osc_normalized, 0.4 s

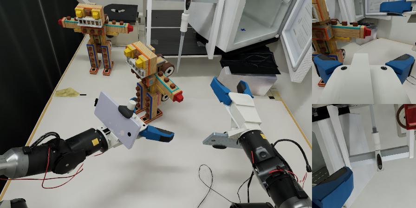R 331 -264 270, 99 6 -10, -4 98 19, 75. L 273 -52 190, 63 -76 -17, -77 -64 0, 49. Camera -136 -16 705, 66 -5 -75, -3 -100 5

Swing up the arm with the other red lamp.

done
